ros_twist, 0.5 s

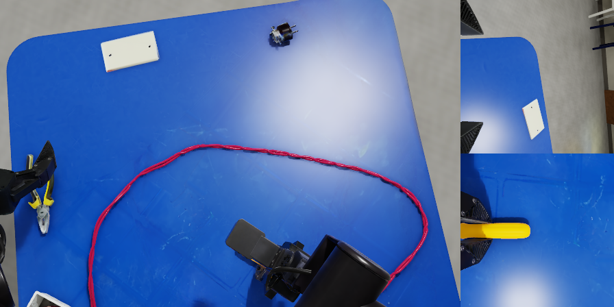R 195 -57 16, 15 16 -98, 75 -66 0, 21. L 470 345 133, 77 -19 -61, -24 -97 0, 103. Camera 174 17 1028, 23 -3 -97, -15 -99 0

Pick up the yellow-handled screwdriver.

right_twist: {linear: {x: -0.003, y: 0.003, z: 0.053}, angular: {x: 0.06, y: -0.05, z: -0.01}}
right_gripper: {position: 0.000}
left_twist: {linear: {x: 0.000, y: 0.000, z: 0.000}, angular: {x: 0.00, y: 0.00, z: 0.00}}
left_gripper: {position: 0.103}
